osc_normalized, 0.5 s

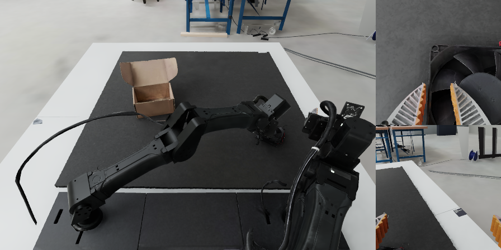R 212 -403 233, 88 -46 -10, -46 -89 0, 90. L 367 -289 33, 58 -36 -73, -52 -85 0, 21. Camera -207 0 635, 70 2 -72, 1 -100 -1

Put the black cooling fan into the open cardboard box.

[0.000, 0.000, 0.000, 0.000, 0.000, 0.000, -1.00, -0.001, 0.000, 0.002, 0.001, 0.001, 0.001, 1.00]
